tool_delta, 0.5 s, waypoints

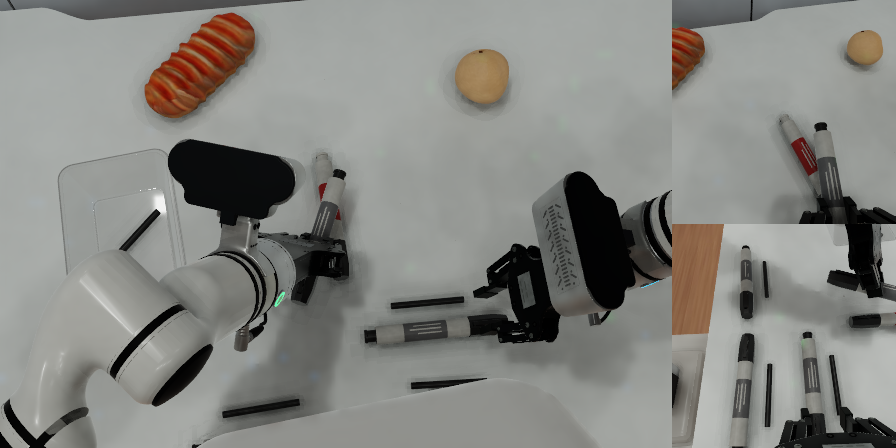R 148 706 191, -49 87 -5, -10 0 100, 32. L -21 711 258, 28 84 46, 95 -16 -28, 18. Camera 774, 0 93 37, 100 0 0

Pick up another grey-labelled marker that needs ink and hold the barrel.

R500500500500500500501 L539535535517505464482
